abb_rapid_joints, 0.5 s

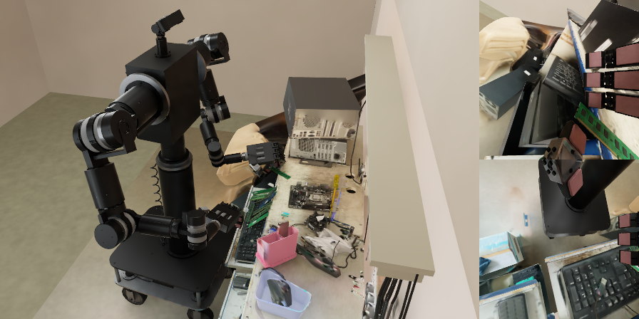R joints 113 -73 -99 -75 -86 -85 105, 296 -240 22, -77 51 -38, 63 52 -58, 100, tips -32 88 164, 24 193 213, 20 219 189, 21 238 158. L joints 72 95 148 61 87 -81 108, 405 325 5, 73 -14 -67, -35 -91 -19, 50, tips -22 -98 158, -27 -148 163, -34 -169 138, -33 -188 111. Camera 864 -1477 1323, -28 78 -56, 94 34 0
T_ROB_R: MoveAbsJ [112.7,-72.7,-99.2,-75.2,-86.2,-85.0,105.2], vmax, fine, tool0;
T_ROB_R: g_MoveTo 100.0;
T_ROB_R: Set_thumb [-32.1,87.9,164.4];
T_ROB_R: Set_index [23.8,193.0,213.4];
T_ROB_R: Set_middle [20.4,219.3,189.3];
T_ROB_R: Set_ring [20.6,237.8,158.2];
T_ROB_L: MoveAbsJ [71.9,94.7,147.7,60.8,87.4,-80.6,108.3], vmax, fine, tool0;
T_ROB_L: g_MoveTo 49.6;
T_ROB_L: Set_thumb [-22.4,-97.9,158.3];
T_ROB_L: Set_index [-26.8,-148.3,162.8];
T_ROB_L: Set_middle [-34.1,-169.1,138.4];
T_ROB_L: Set_ring [-33.1,-187.8,111.2];

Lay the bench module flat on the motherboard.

T_ROB_R: g_MoveTo 99.6;
T_ROB_R: Set_thumb [-31.5,88.4,163.9];
T_ROB_R: Set_middle [20.9,219.5,189.5];
T_ROB_R: Set_ring [21.1,238.1,158.4];
T_ROB_L: MoveAbsJ [72.0,95.2,145.5,59.3,89.8,-78.6,107.0], vmax, fine, tool0;
T_ROB_L: g_MoveTo 40.3;
T_ROB_L: Set_thumb [-22.6,-97.8,158.4];
T_ROB_L: Set_index [-30.5,-138.9,155.3];
T_ROB_L: Set_middle [-37.9,-158.6,130.6];
T_ROB_L: Set_ring [-36.3,-178.5,104.8];
